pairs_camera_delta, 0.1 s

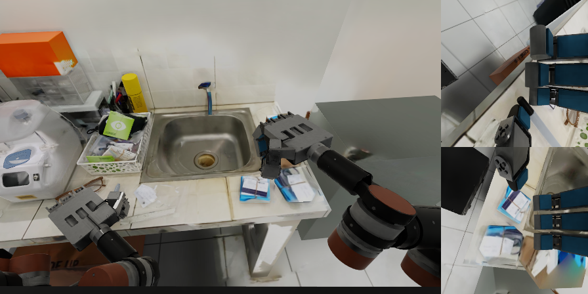R 128 54 579, 2 75 66, -16 66 -74, 21, tips -99 -67 135, -92 -100 128, -67 -118 126, -40 -131 120. L -347 209 626, -12 68 72, -99 -15 -2, 0, tips -98 73 131, -84 90 117, -48 87 88, -24 101 76. Base. Head 0 46. Camera 605, 0 -70 -72

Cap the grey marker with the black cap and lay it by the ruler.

R: position x=+0 y=+0 z=+0 rotation rx=+0.0 ry=+0.0 rz=+0.0 grip=+2 thumb thumb_x=+0 thumb_y=+0 thumb_z=+0 index index_x=+0 index_y=+0 index_z=+0 middle middle_x=+0 middle_y=+0 middle_z=+0 ring ring_x=+0 ring_y=+0 ring_z=+0 | L: position x=+0 y=-1 z=+1 rotation rx=+0.2 ry=+0.0 rz=+0.2 index index_x=+0 index_y=+0 index_z=+0 ring ring_x=+0 ring_y=+0 ring_z=+0 | base forward=+0 left=+0 turn_left=+0.0
